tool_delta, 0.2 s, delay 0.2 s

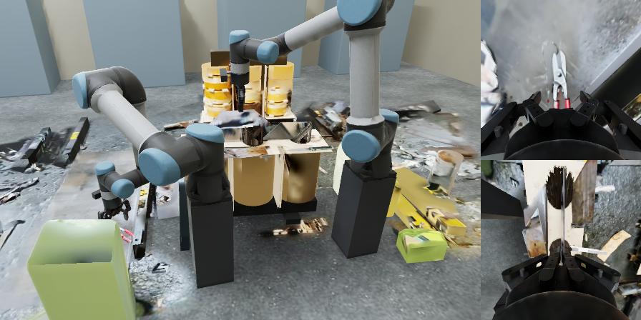R 3 487 1351, 2 100 8, -11 -8 99, 3. L -549 982 1198, 0 100 0, 64 0 77, 85. Camera 653, 0 48 88, 100 0 0

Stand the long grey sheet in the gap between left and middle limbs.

R506504516498500500497 L500500500500500500501
